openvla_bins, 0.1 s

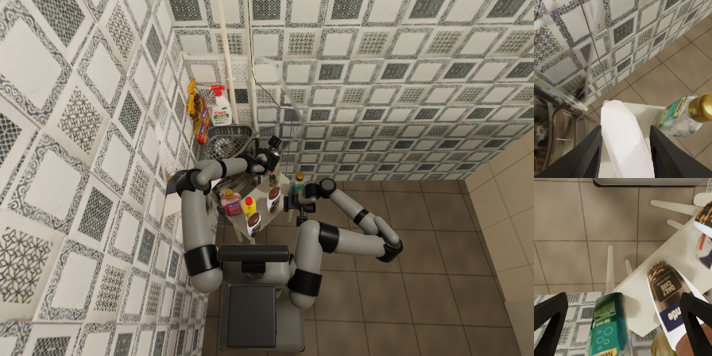R 135 144 1243, -7 49 87, -100 -4 -5, 89. L 36 -93 1268, 45 -16 88, 79 54 -30, 36. Camera 1229, 0 -47 -88

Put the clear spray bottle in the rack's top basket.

128 127 128 129 128 128 253 125 124 127 128 130 131 0
